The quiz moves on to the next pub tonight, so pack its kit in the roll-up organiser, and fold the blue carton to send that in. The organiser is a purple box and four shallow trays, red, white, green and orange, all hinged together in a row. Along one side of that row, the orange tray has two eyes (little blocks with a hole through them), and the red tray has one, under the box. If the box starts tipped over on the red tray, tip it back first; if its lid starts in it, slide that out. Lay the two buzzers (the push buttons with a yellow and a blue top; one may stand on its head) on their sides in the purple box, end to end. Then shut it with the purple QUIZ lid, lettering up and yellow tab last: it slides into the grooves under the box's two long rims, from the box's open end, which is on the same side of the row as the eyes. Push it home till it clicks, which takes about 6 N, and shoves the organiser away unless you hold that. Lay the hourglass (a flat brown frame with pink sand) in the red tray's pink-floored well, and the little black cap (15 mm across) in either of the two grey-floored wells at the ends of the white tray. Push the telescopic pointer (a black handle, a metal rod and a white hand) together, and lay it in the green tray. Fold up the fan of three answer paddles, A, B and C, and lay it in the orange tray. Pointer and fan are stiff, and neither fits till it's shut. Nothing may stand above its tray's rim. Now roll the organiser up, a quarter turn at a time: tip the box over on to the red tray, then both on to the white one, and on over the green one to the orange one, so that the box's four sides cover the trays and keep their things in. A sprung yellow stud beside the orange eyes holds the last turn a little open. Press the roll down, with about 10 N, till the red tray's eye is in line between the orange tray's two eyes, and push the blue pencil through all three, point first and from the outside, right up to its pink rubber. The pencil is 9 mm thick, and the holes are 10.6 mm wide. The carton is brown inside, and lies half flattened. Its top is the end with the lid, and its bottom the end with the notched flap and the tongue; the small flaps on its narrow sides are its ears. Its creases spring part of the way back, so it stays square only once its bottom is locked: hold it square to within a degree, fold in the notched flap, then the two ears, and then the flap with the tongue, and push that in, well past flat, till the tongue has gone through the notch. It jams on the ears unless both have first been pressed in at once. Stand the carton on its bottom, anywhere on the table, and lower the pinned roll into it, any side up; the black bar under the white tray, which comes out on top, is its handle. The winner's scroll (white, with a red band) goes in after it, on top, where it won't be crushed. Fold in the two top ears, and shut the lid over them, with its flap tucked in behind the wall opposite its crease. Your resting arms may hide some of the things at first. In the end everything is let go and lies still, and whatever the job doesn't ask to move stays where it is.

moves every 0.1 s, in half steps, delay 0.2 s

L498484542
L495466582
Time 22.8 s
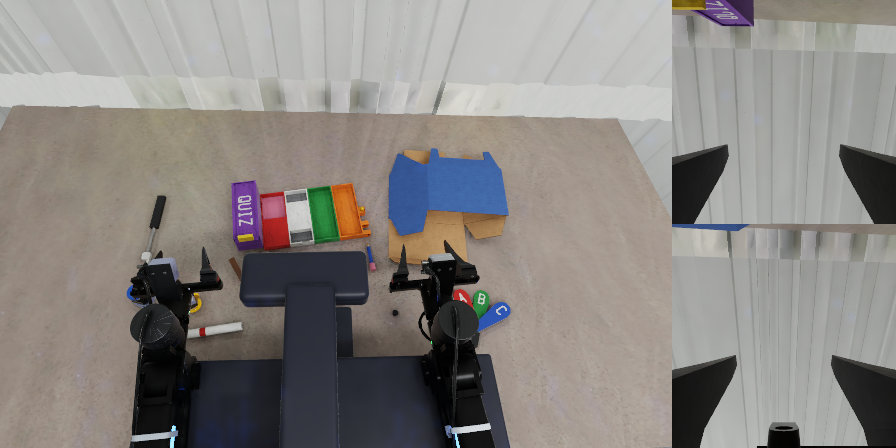C561 R548680336489502599401502489084 L424683332490508599401502490084

L503452586501512512500
L512450573503524520500
L527492550484540531500
L536520536472548538500
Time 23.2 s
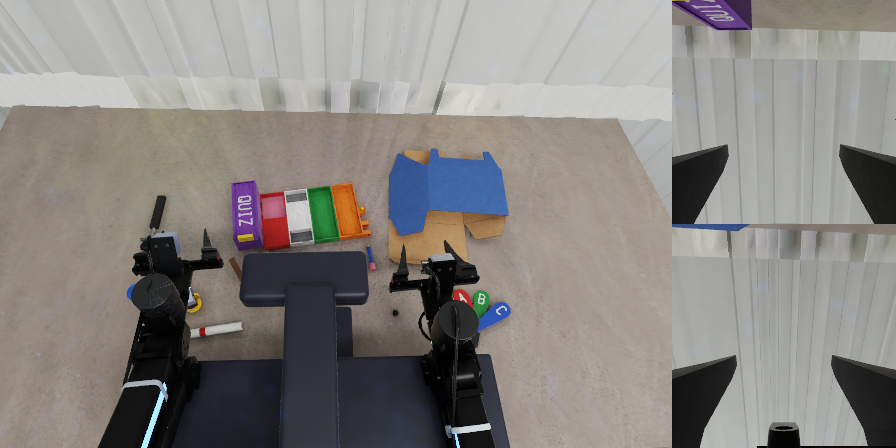C561 R548680336489502599401502489084 L424681344493515599400499493084

L539532526467550542494
L539540524465552544494
L537540524465552544493
L537540522463552544500
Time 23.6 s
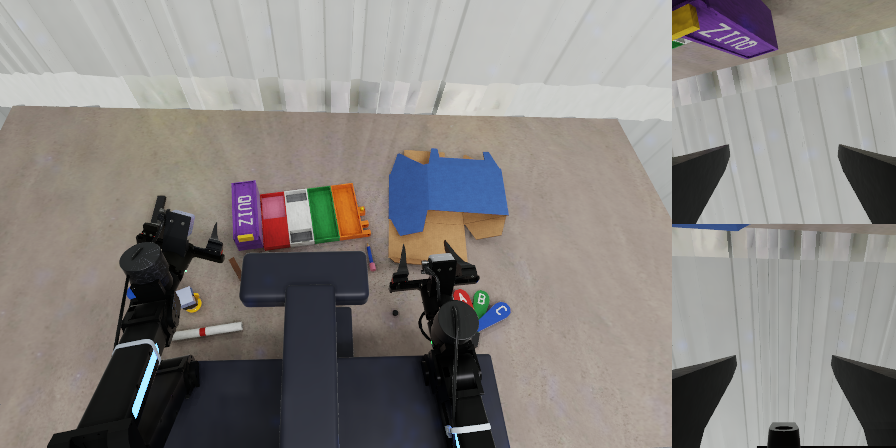C561 R548680336489502599401502489084 L429684351514532594405478522081

L537540520463552542494
L537542518463552542500
L535542518463552542494
L533542518463550542500
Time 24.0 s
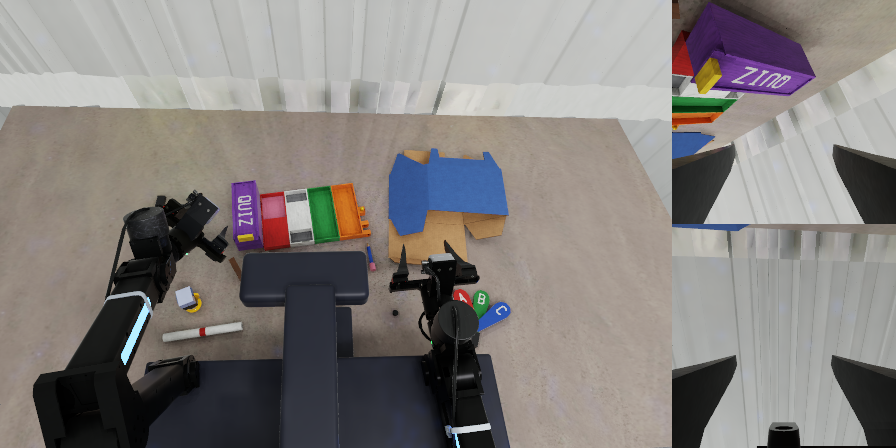C561 R548680336489502599401502489084 L435690356529558576425464556073

L529542516463550542494
L529542514461550542500
L527542514461550542495
L527544512461550542500
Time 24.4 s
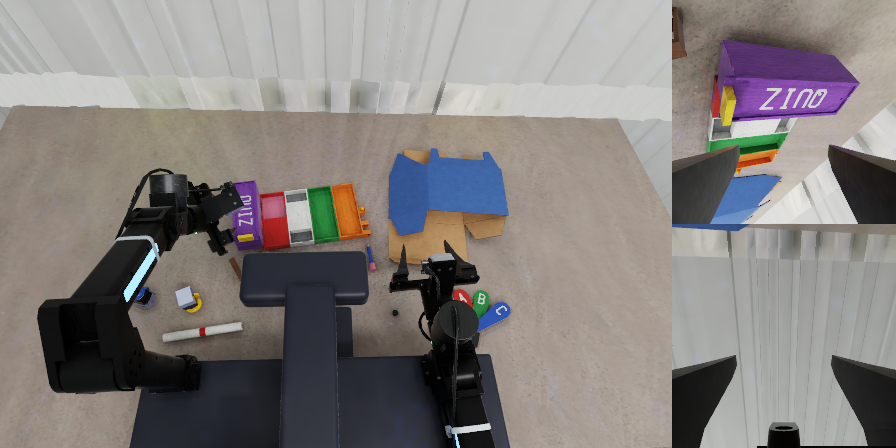C561 R548680336489502599401502489084 L442698362530583547462465586066

L525544512459548542495
L525542510459548544500
L524542507459548544500
L522542505457550542500
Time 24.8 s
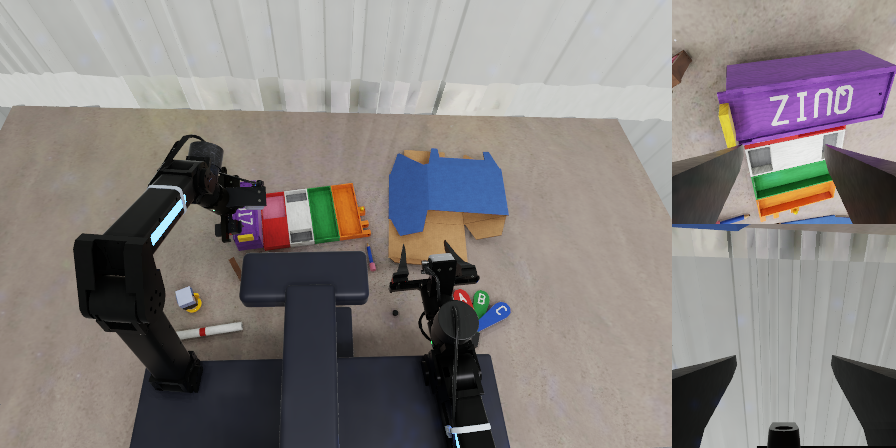C561 R548680336489502599401502489084 L447704366518596523493478597061

L510530499470532526500
L501516486481514513500
L497504488492504504500
L498506494
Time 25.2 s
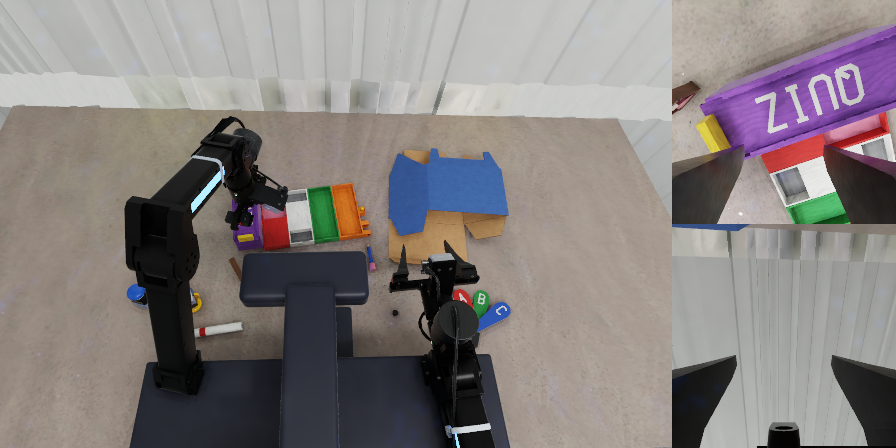C561 R548680336489502599401502489084 L451709369501600502520497598060

L500508492
L500508492
L500508494
L500504496
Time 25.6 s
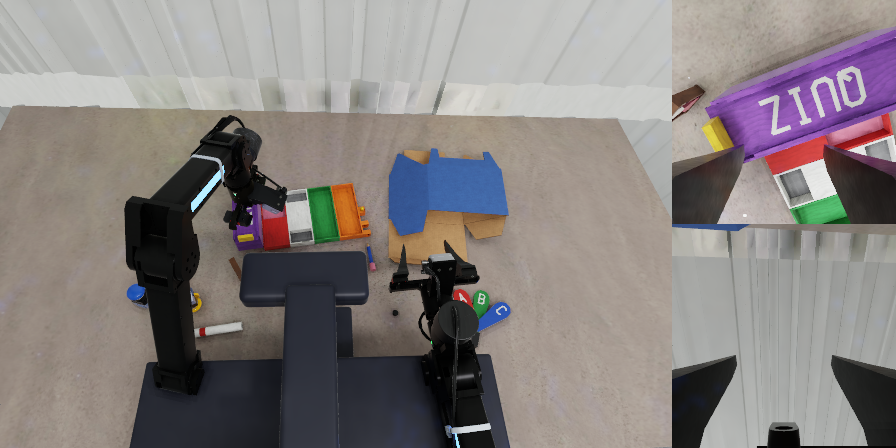C561 R548680336489502599401502489084 L450709369500600501520499598060

hold
hold
hold
hold
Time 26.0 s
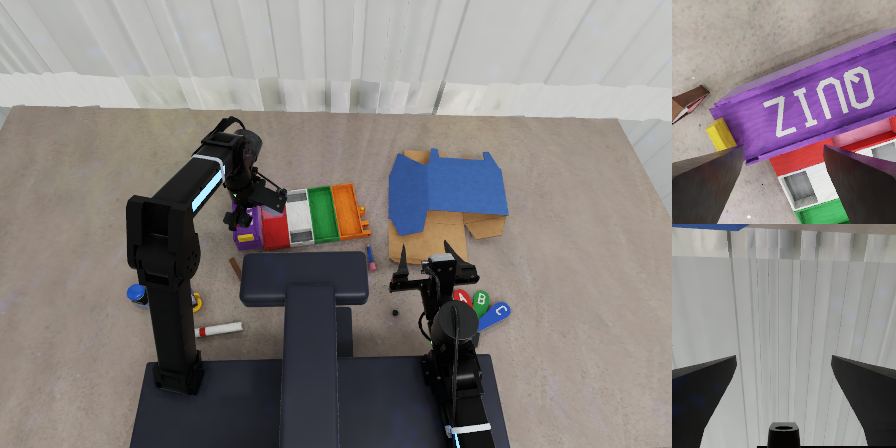C561 R548680336489502599401502489084 L450710368499600500521500598060

L502516498
L504530496
L504528498
L504520502
L504516504
L504518502
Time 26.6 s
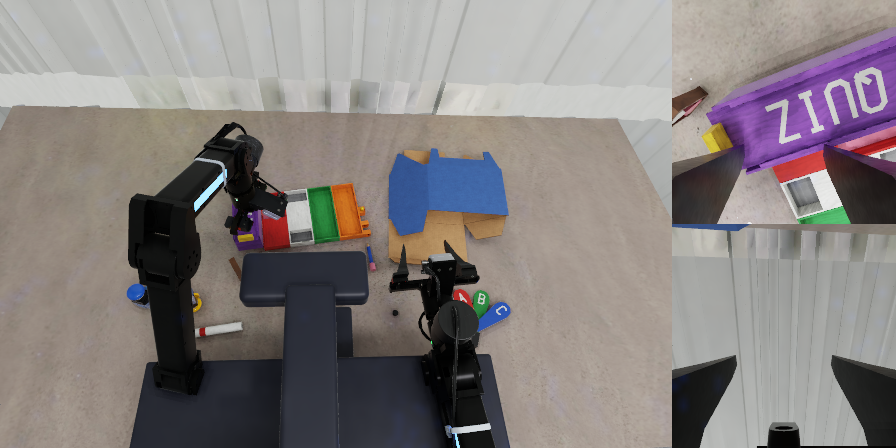C561 R548680336489502599401502489084 L450714367499600499521501598060

L502520500
L502514500
L502512496498500500507
L501512490498498500507
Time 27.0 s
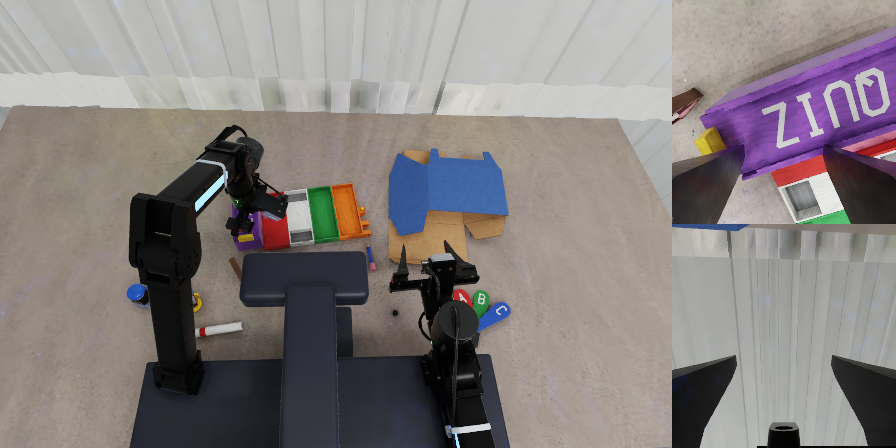C561 R548680336489502599401502489084 L450715368499600500521500598060

L501512488498498500513
L501514488498500500510
L499512484496500500514
L497512476494500500510
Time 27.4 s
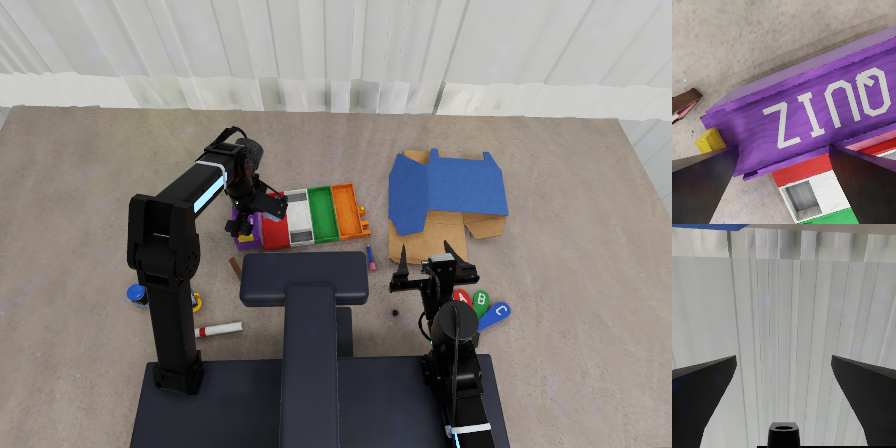C561 R548680336489502599401502489084 L450715368500600502521498598073

L498512474492500502506
L500510474490500501500
L499510476490500501500
L499510476490500501500
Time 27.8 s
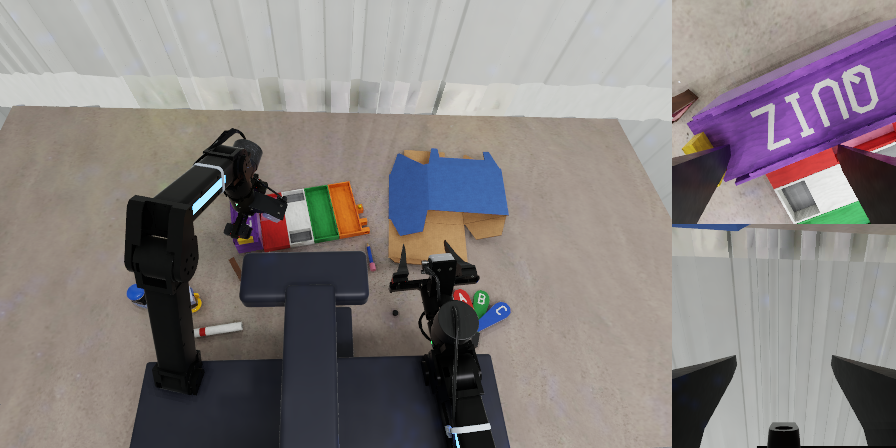C561 R548680336489502599401502489084 L450716368500600504521496598081

L499510476490500501500
L499510476490500501500
L499510478490500501500
L499510478490500501500
L499510478490500501500
L499510478490500501500
L501504480490498501489
L501500484488494501489
L501496488488492501481
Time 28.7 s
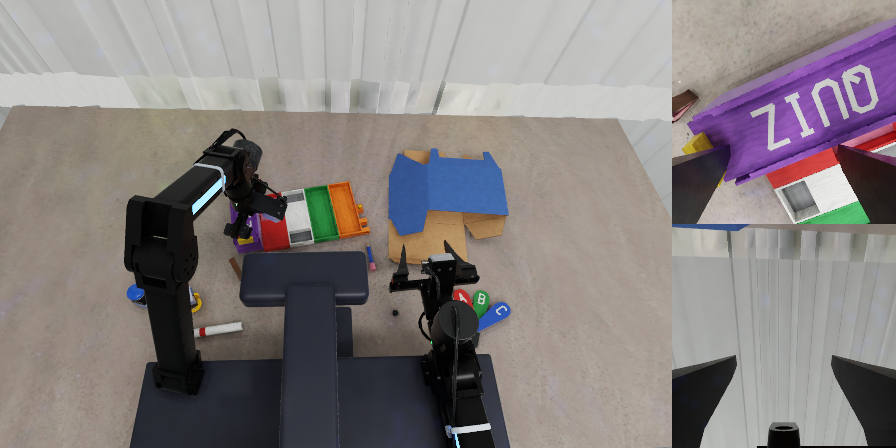C561 R548680336489502599401502489084 L450716367500600504521497598080

L500492496490492501487
L500502494492494502493
L500510494494496500500
L498518492494498500500
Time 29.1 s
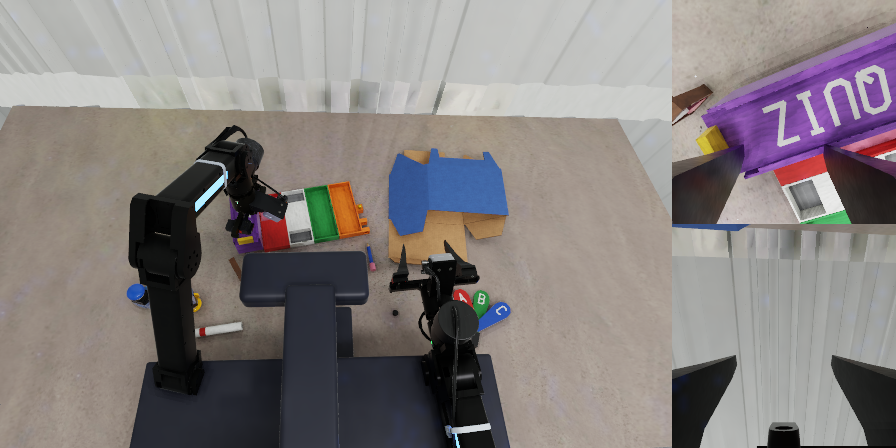C561 R548680336489502599401502489084 L450715366499600497518504598060

L499522490492498502500
L499522490494498502500
L497522486494498502506
L497520482494498502506
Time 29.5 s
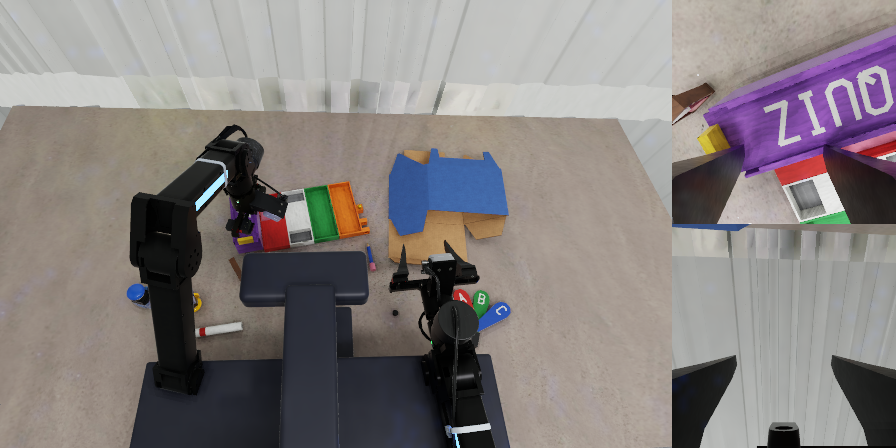C561 R548680336489502599401502489084 L450715366499600496517504598060

L497520480492498502510
L497520480492498502507
L497520478492498502511
L496520472490498501509
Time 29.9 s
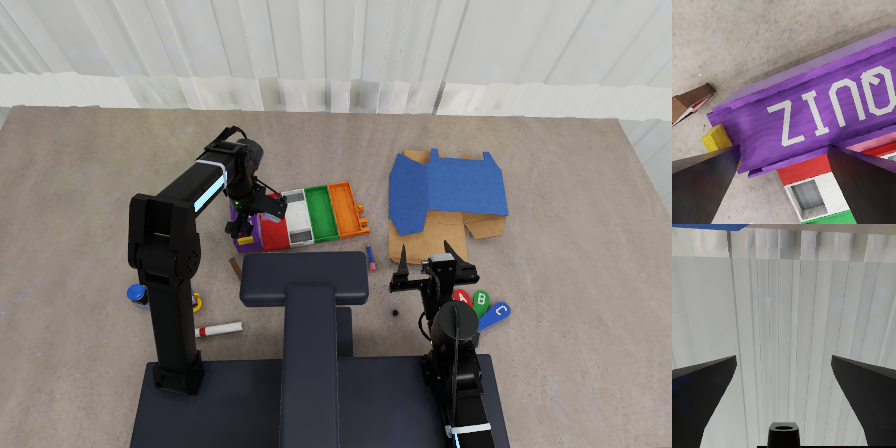C561 R548680336489502599401502489084 L450715365499600497517503599068

L496520466488498501512
L496518462486500503509
L496518462484500503506
L498518466484500501500
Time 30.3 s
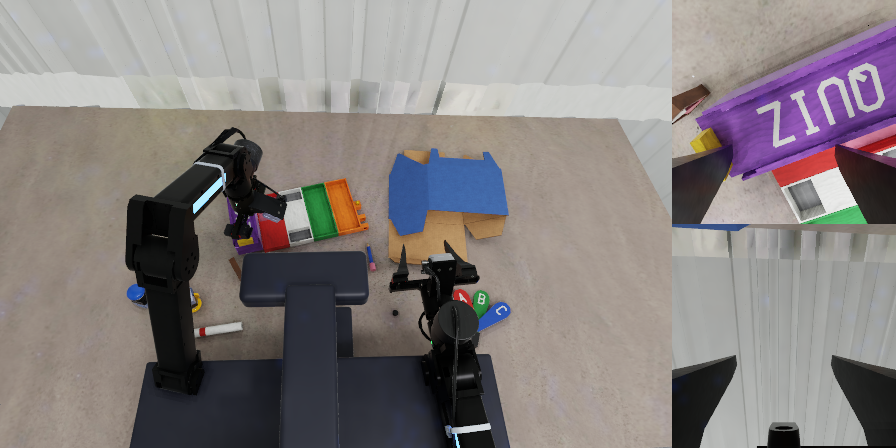C561 R548680336489502599401502489084 L449715365499600499516501599082

L498518466484500501500
L498518466484500501500
L498518466484500501500
L498518466484500501500
L498518466484500501500
L498518466484500501500
L498518468484500501500
L498518466484500501500
L499510476490498501500
L501500484494496500500
L501496482496494496493
L503494480498490494493
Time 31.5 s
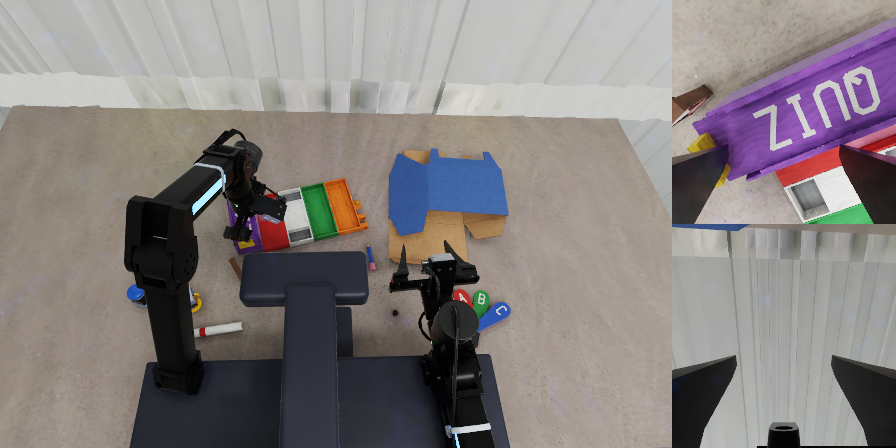C561 R548680336489502599401502489084 L449715365499600500516501599084

L504494472501486488488
L504496470501484484492
L506496472503482482488
L505496476503482482492
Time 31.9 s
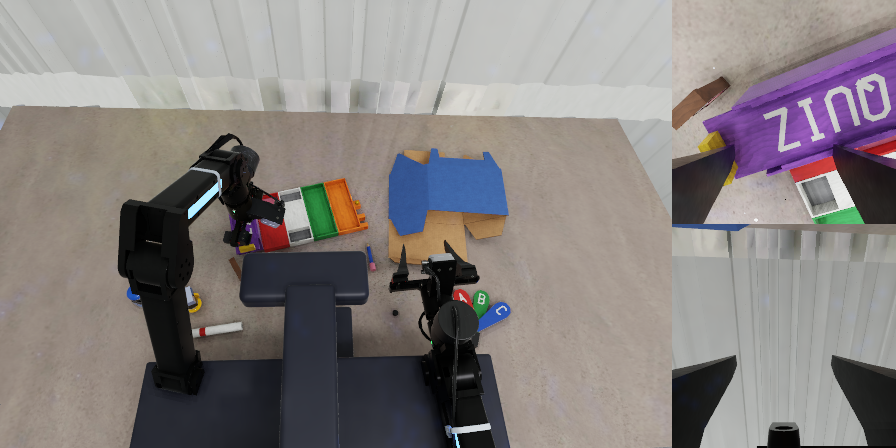C561 R548680336489502599401502489084 L449715358505600497509503600071

L503478484506474472482
L498462494508468460486
L503464490510466459482
L509476479510470461489
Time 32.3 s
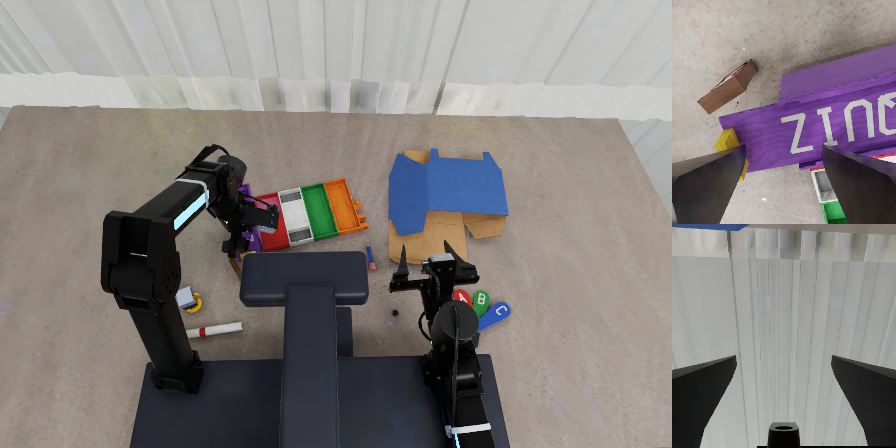C561 R548680336489502599401502489084 L449714353517598497498503600054

L518486469510472465485
L518488469512474465490
L513488489511482477494
L508490508509492488500
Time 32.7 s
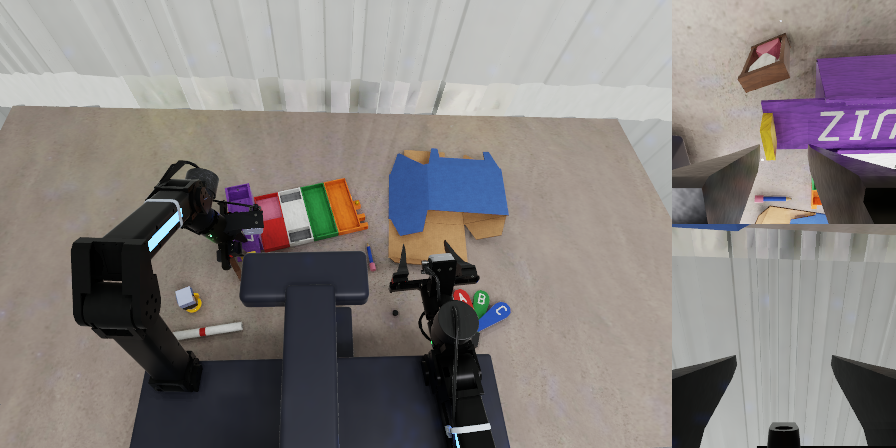C561 R548680336489502599401502489084 L450711345539592505480503598034

L503490516508498496500
L501492514506498498500
L501492512506498498500
L501492512506498498500
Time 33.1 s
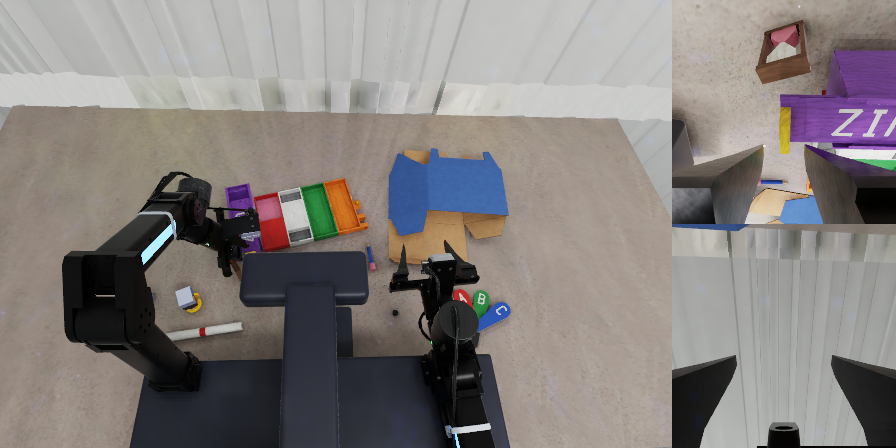C561 R548680336489502599401502489084 L451710343545589509475503597031

L501494510506498500500
L500496506
hold
hold
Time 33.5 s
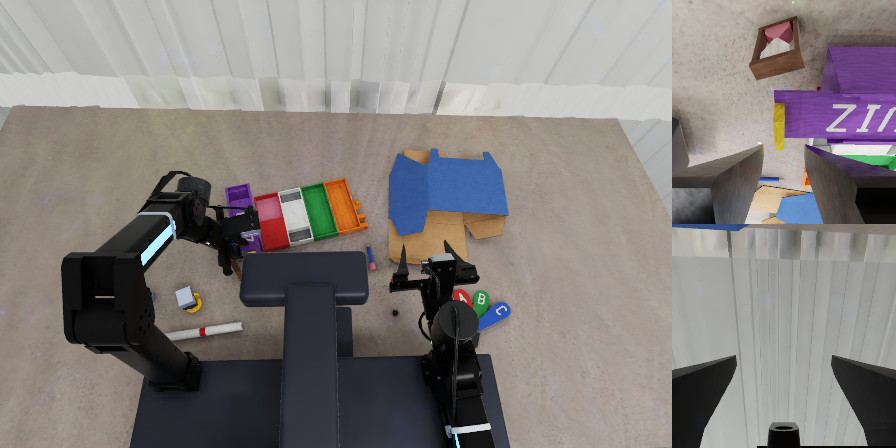C561 R548680336489502599401502489084 L452709345545588511474501597031

hold
L500514496
L503526490
L500534492500500500492
L500534498500500500492
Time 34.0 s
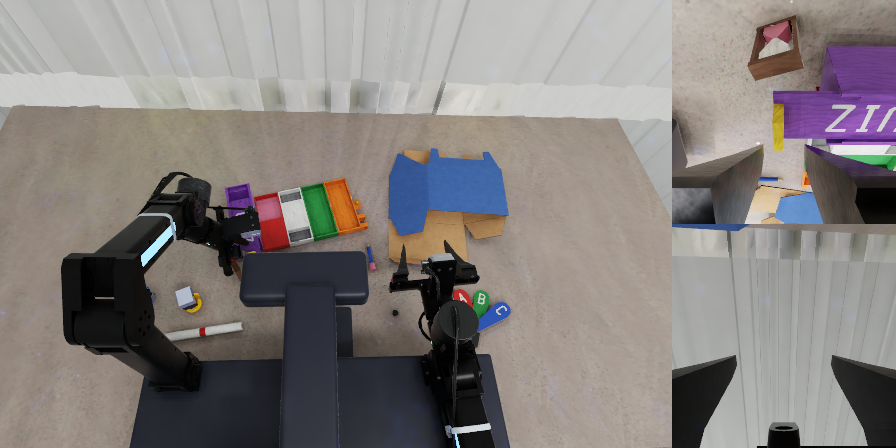C561 R548680336489502599401502489084 L452711344545588512474501597031

L503522488502500500488
L508508472502500500492
L513500455500500500494
L515500445
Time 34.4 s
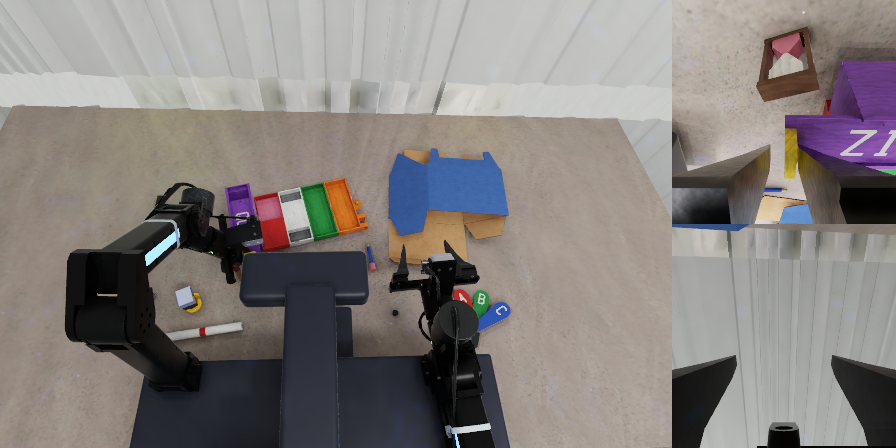C561 R548680336489502599401502489084 L452716342546588512474501597018

L516502439
L516502439
L511502453500500502495
L508502464500500502495
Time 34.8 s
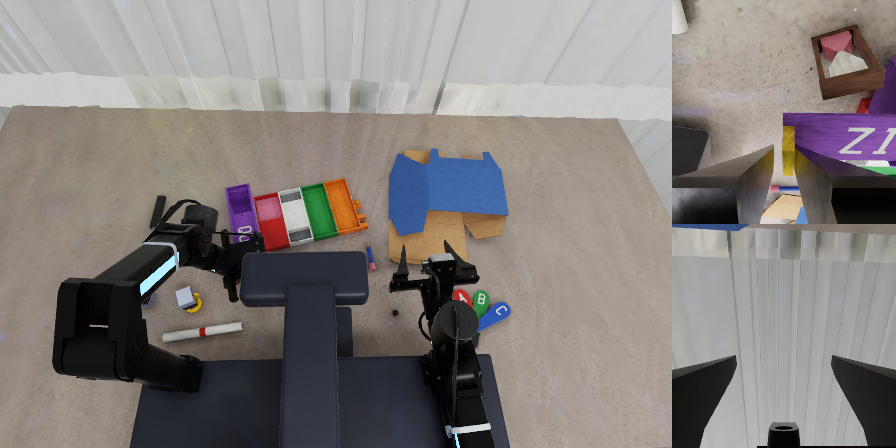C561 R548680336489502599401502489084 L456716330546588511474501597015

L506502474500500502494
L506502474
L506502466498500502493
L509502456498500502493
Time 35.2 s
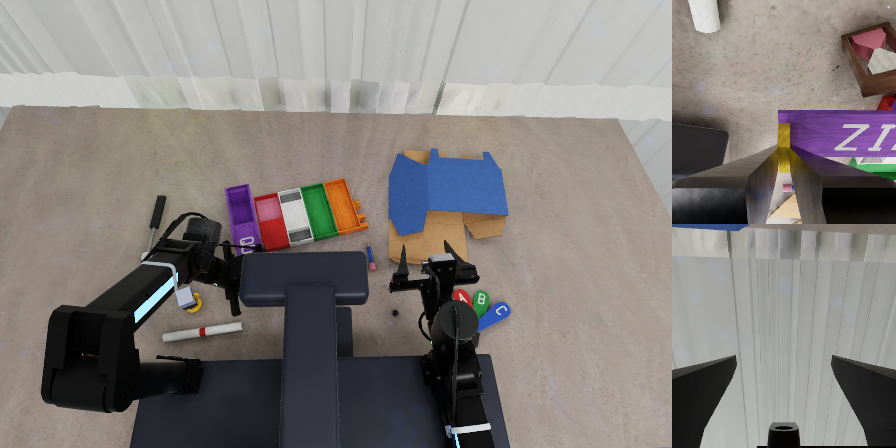C561 R548680336489502599401502489084 L457715325546588513474499597008

L511502455496500500493
L510502459
L508502466
L508502470
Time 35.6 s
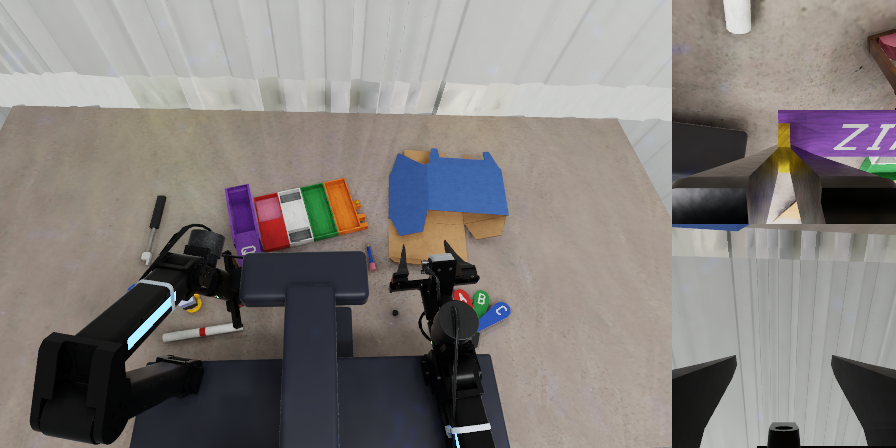C561 R548680336489502599401502489084 L459715319545588513474499597008

L506502474
L505502478
L503500480
L503500480
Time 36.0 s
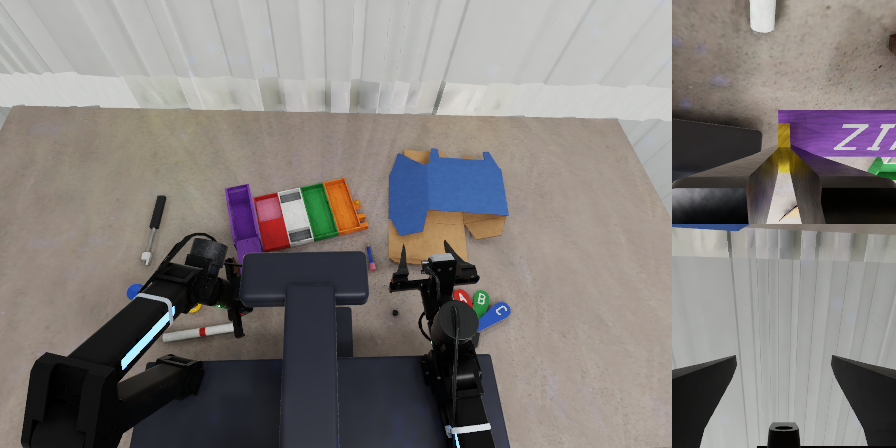C561 R548680336489502599401502489084 L460715315546588513474499597008

L503502480
L503500490
hold
hold
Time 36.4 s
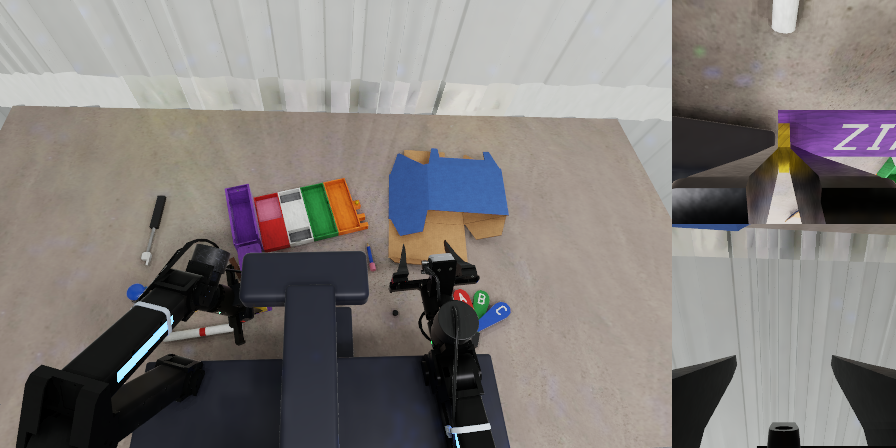C561 R548680336489502599401502489084 L461715311546588511474501597008

hold
hold
L506524500502512502493
L514548499500522502493
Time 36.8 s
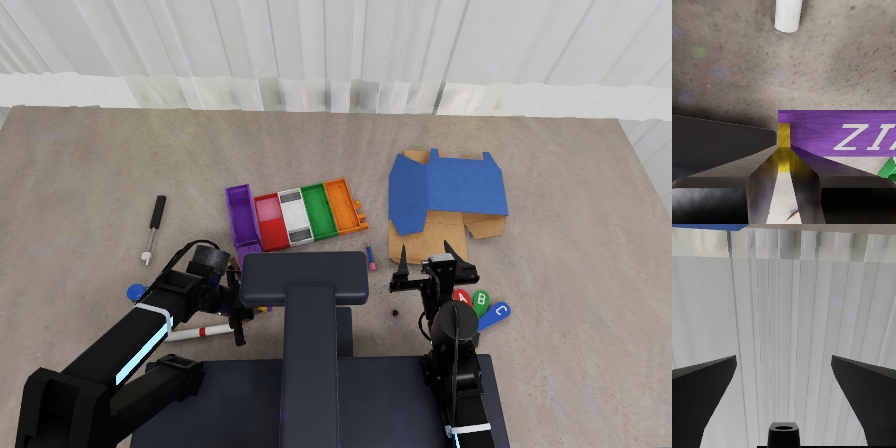C561 R548680336489502599401502489084 L461715311546588512474501597008

L516556503502524500493
L516548507506520498493
L513526509506512496493
L510522507504506496493
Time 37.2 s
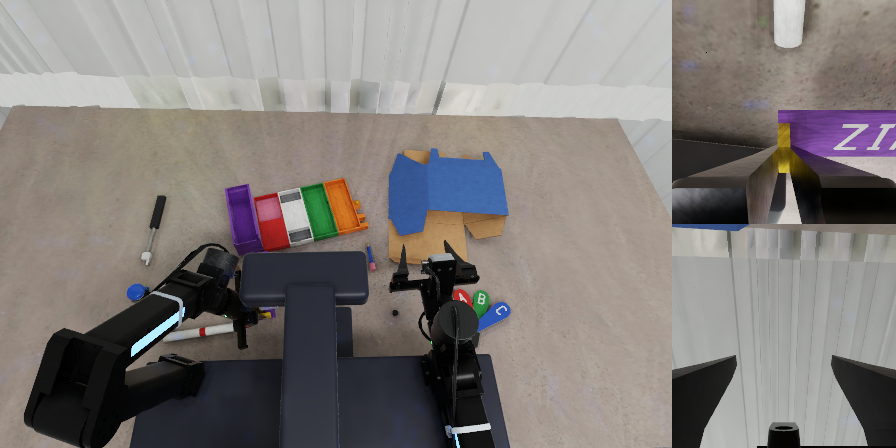C561 R548680336489502599401502489084 L463724310545589505484503599008

L506524504
L506526500
L506512502
L506510504
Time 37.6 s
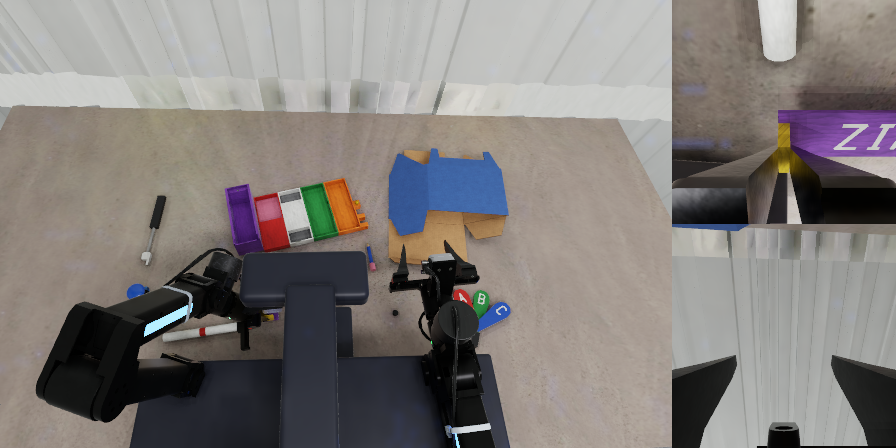C561 R548680336489502599401502489084 L463730310545589504487502599008

L504512502
L504514500
L504514500
L504514502
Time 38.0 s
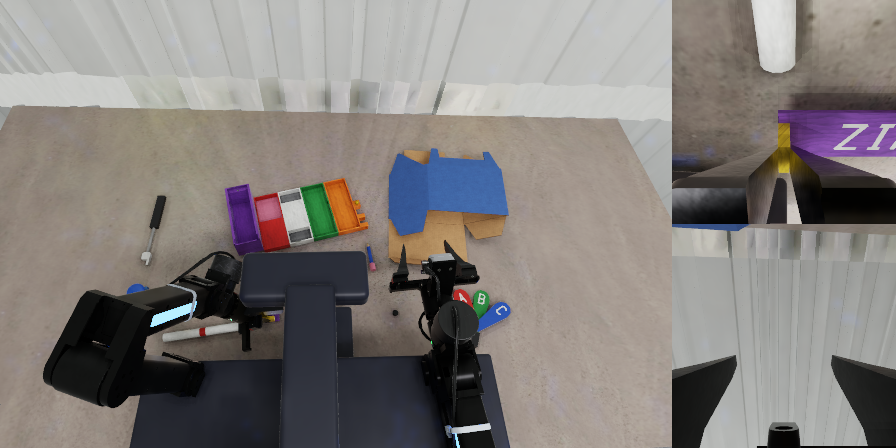C561 R548680336489502599401502489084 L463733310545589505487502599008

L504510502
L506504502502502496517
L504502498500502498517
L504500496500502498514
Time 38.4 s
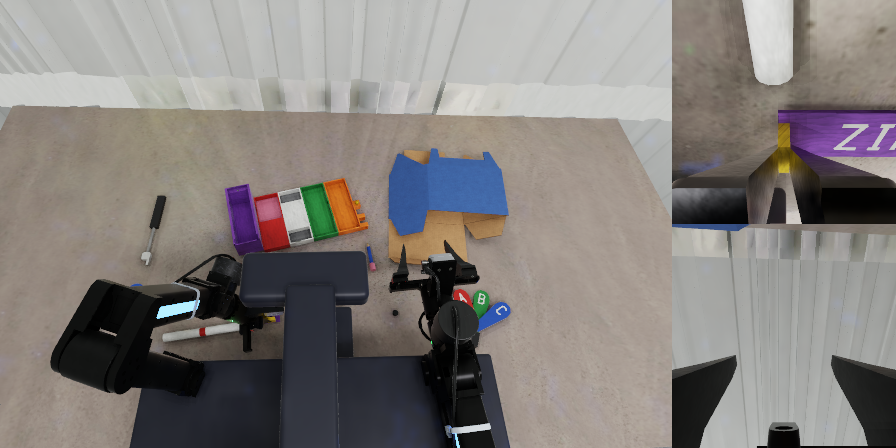C561 R548680336489502599401502489084 L464735311545589505487501599009

L504500498
hold
hold
hold
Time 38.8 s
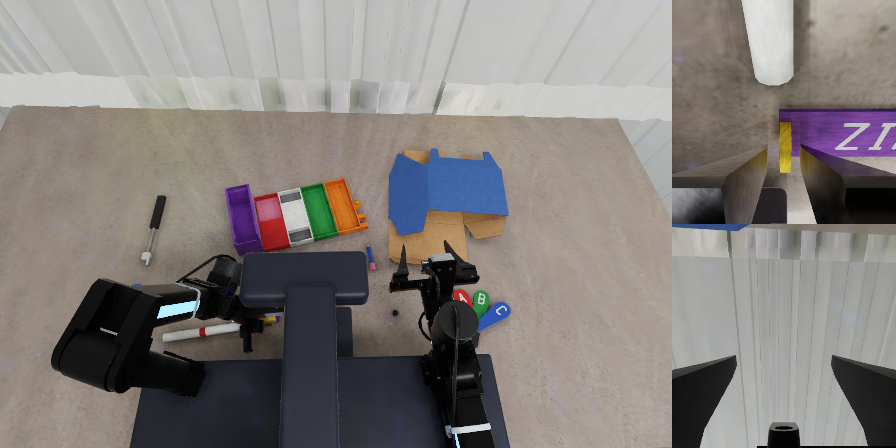C561 R548680336489502599401502489084 L464735311545589505487500599024

hold
hold
hold
hold
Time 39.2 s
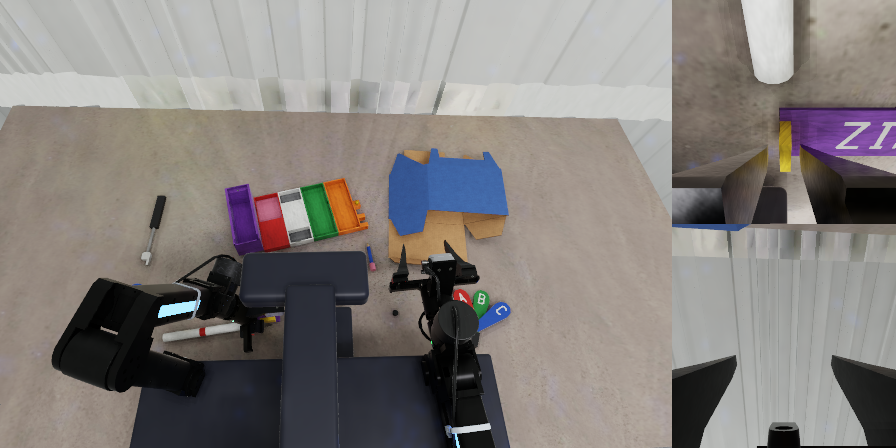C561 R548680336489502599401502489084 L464735311546589505488501599024

L478468501498498504500
L456434503496496508500
L436440504493492518511
L424466497488492525511
L420482501488490527506
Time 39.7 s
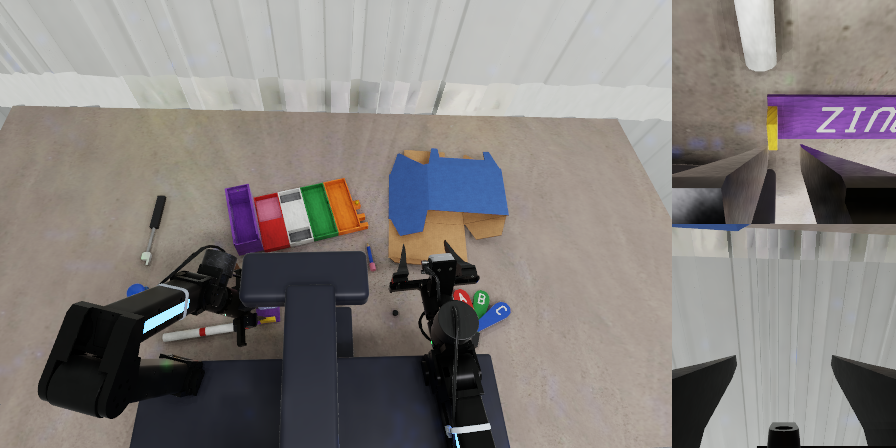C561 R548680336489502599401502489084 L460727313544589507485499599026

L419480507490490527512
L419480509492490528512
L421480507492490528507
L419482507490492525512
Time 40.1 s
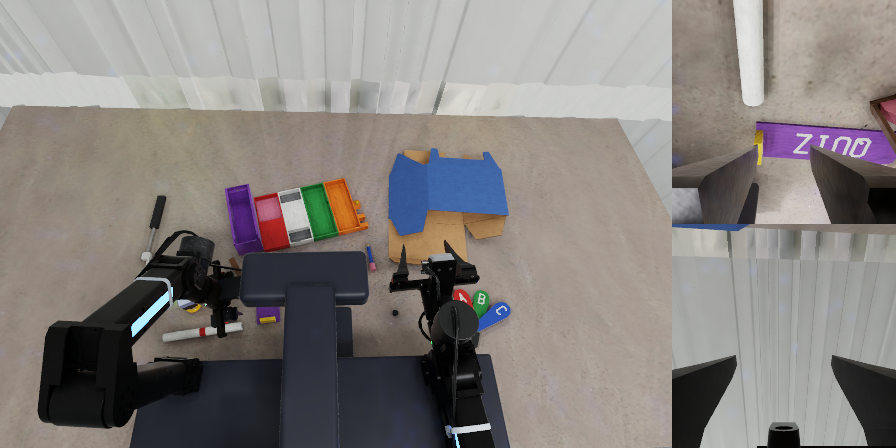C561 R548680336489502599401502489084 L444721316529596506477501597045

L419482507490492525511
L426486506492492526506
L450490501493494518500
L456494501493496514508
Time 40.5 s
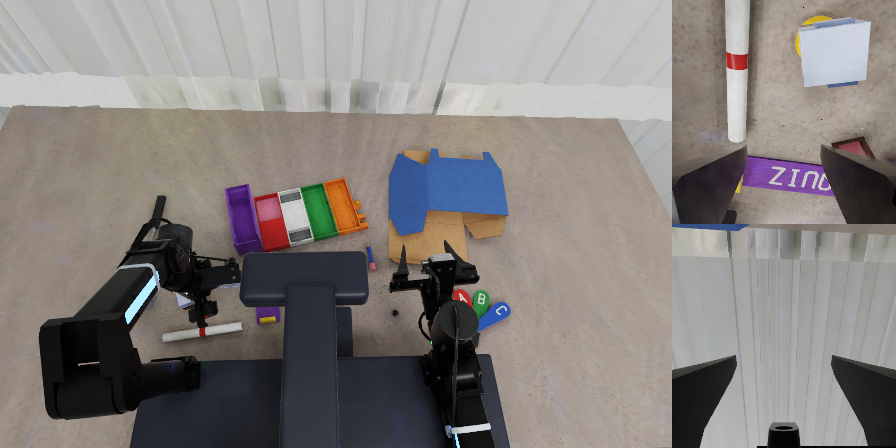C561 R548680336489502599401502489084 L431718318515599503470501595056

L458496501495496514508
L458496501495496514505
L466496502495496512500
L470496500495498510500
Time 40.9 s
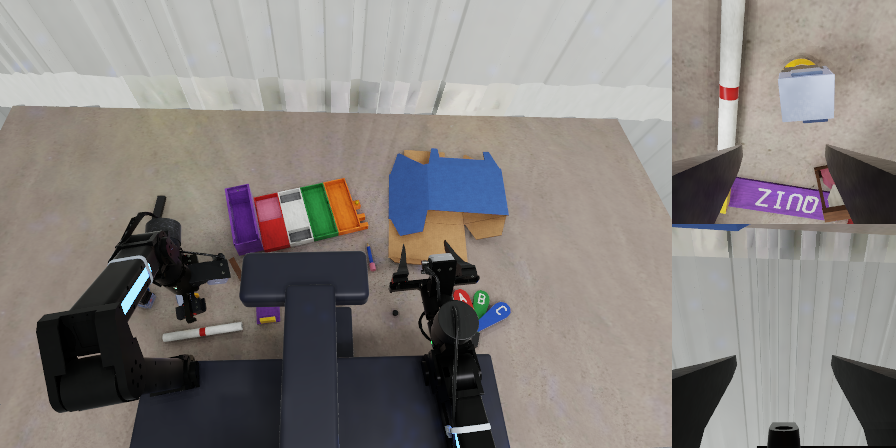C561 R548680336489502599401502489084 L425718319509600502467501594063

L474496498495498510500
L476496497496498508500
L478498497496498508500
L478498499496498508500
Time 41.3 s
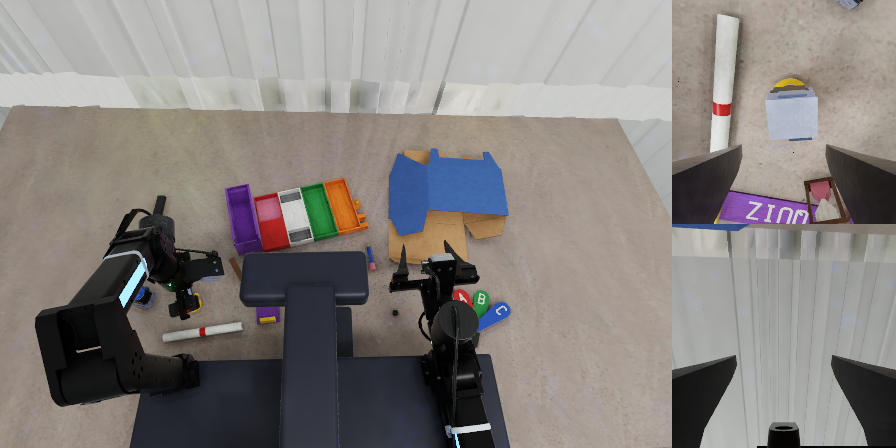C561 R548680336489502599401502489084 L420717320504600501466501594063

L480496499498498508500
L486496497498498506500
L490498495
L492498496
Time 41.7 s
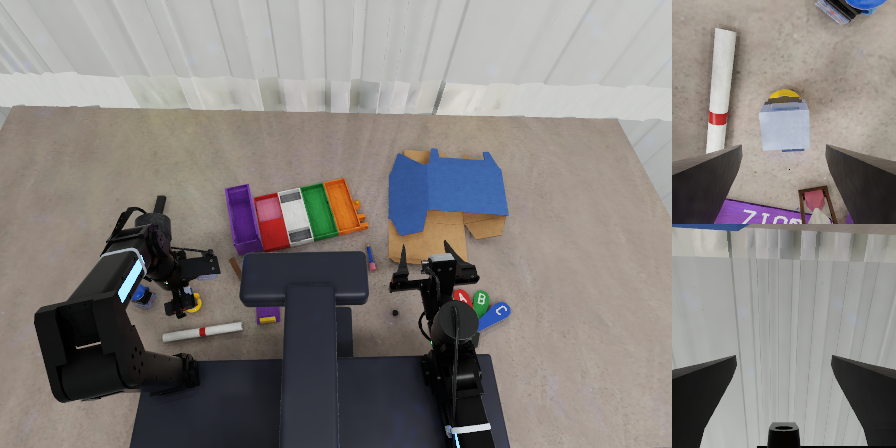C561 R548680336489502599401502489084 L418717320502600500464500593063

L494498496
L494498496
L494498496
L496498496
L498500498
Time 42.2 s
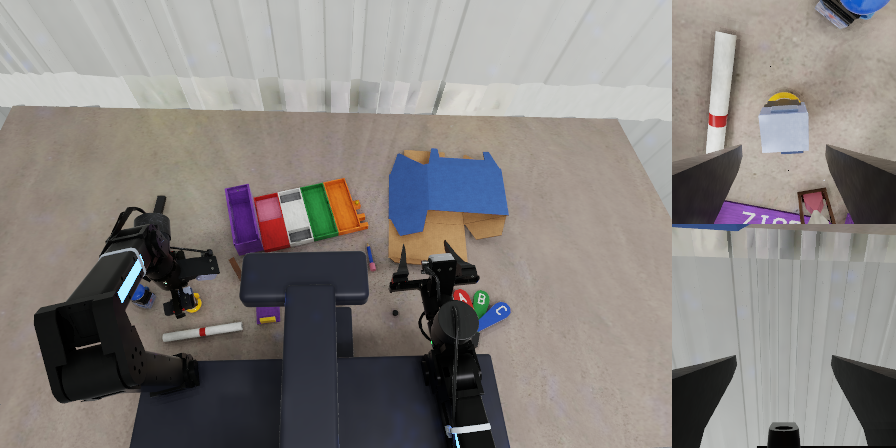C561 R548680336489502599401502489084 L417717320501600500464500593063

hold
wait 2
L498516500
L496534500500502500500
L496542500
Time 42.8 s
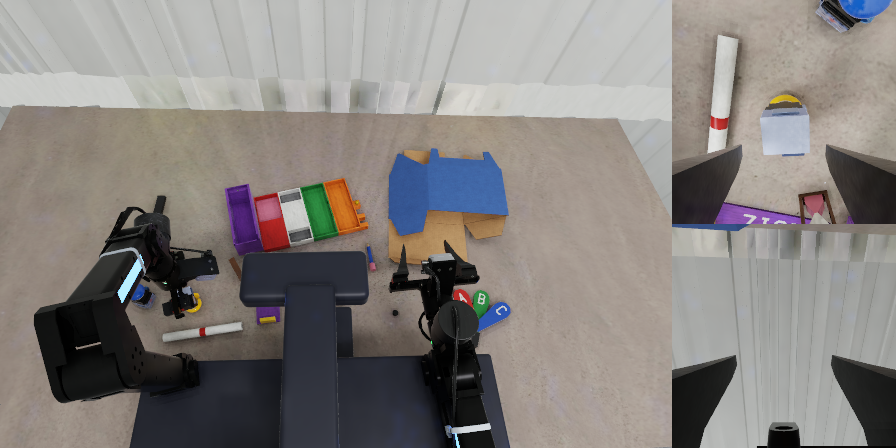C561 R548680336489502599401502489084 L417717320500600499464501593063

L498542504
L498526506502502500460
L498510504502500500460
L500502502502500500460
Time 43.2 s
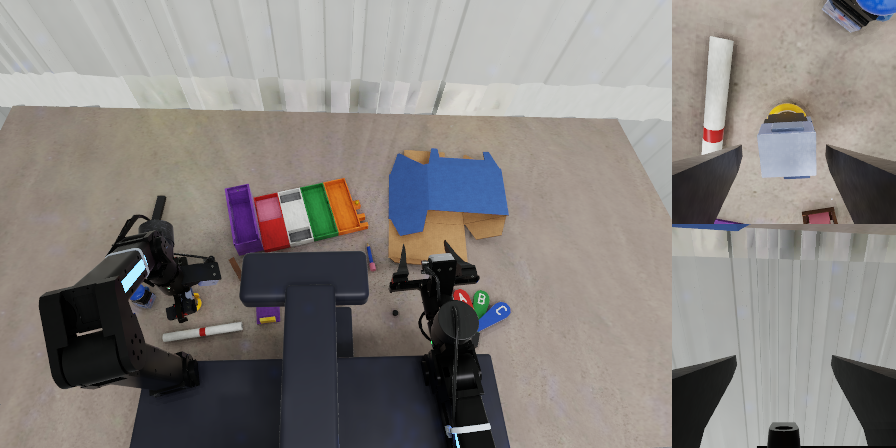C561 R548680336489502599401502489084 L416724320500600498465502594051

L500500500500500500462
L500500500500500500462
L500500500500500500462
L509466515506502502490
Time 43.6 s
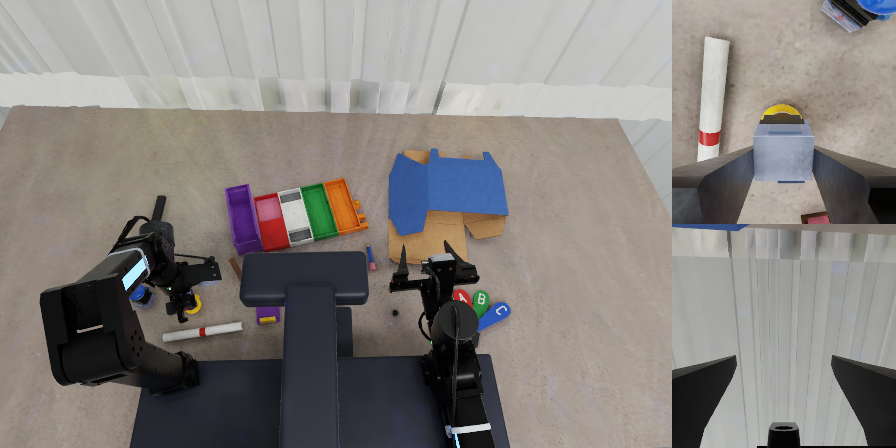C561 R548680336489502599401502489084 L416724320500600499465501594039

L516432531510502503490
L527430548514502505490
L533450550514502505490
L535462550516502505490
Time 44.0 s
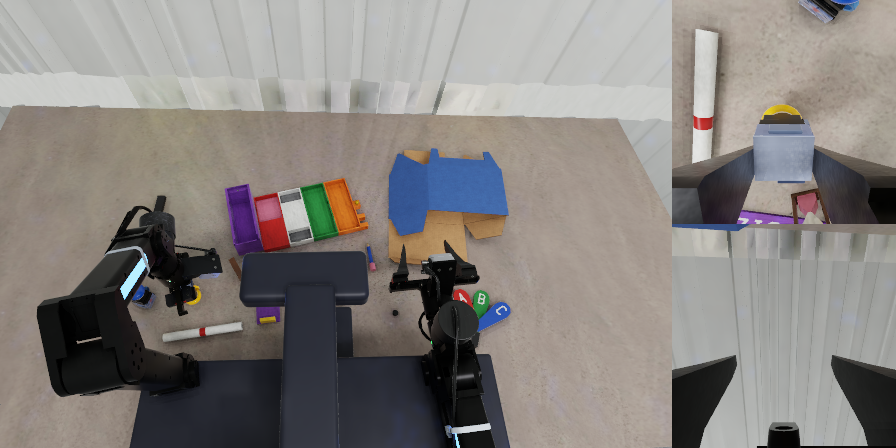C561 R548680336489502599401502489084 L419715326498600505468494594039

L531462558520500505490
L532464562520498505490
L532464564520498507490
L534468568520500507490
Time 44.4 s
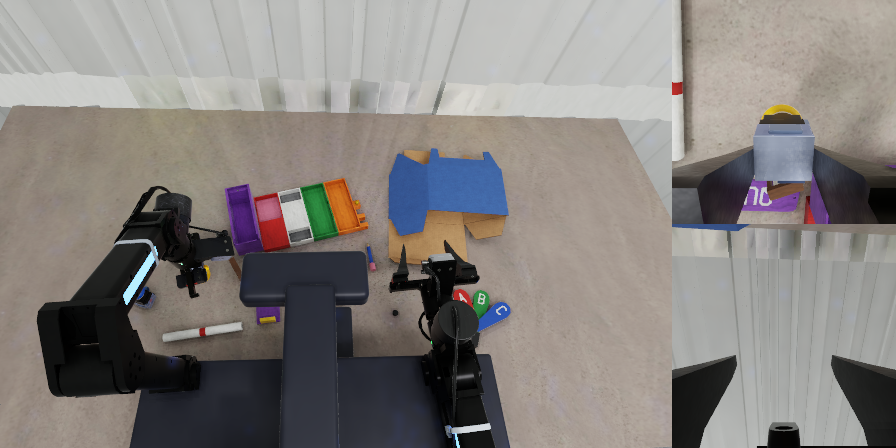C561 R548680336489502599401502489084 L425709334495599514471486594039

L534470570522500507490
L532472570522500505490
L534474572524500505490
L536478574524498505490
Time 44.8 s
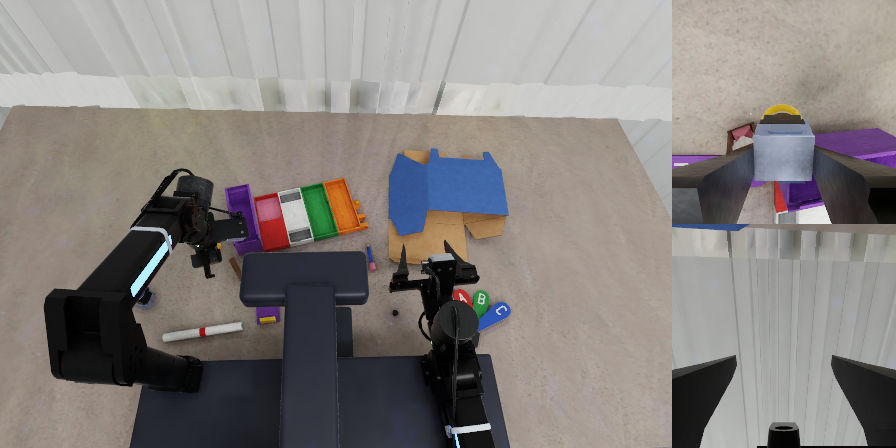C561 R548680336489502599401502489084 L431704346491596525473474593039

L534482570522498505490
L521486551516498503490
L515490543514498503490
L516494541514498503490
